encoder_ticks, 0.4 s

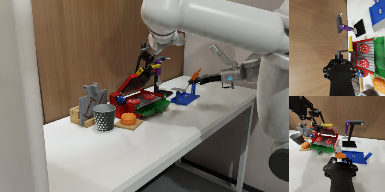R joints 79 57 -120 -126 76 -18 -59, 471 -126 129, 93 24 -29, 25 -97 0, 16. L joints -107 37 117 -96 -35 18 0, 615 32 247, 77 -50 -40, -46 0 -89, 16. Camera -152 909 467, 62 -71 -32, -75 -66 0
2950,2691,681,613,2910,1845,1378,16,831,2466,3384,951,1651,2258,2042,16

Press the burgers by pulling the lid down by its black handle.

2950,2691,681,613,2910,1845,1378,0,817,2411,3387,1072,1626,2202,1981,14
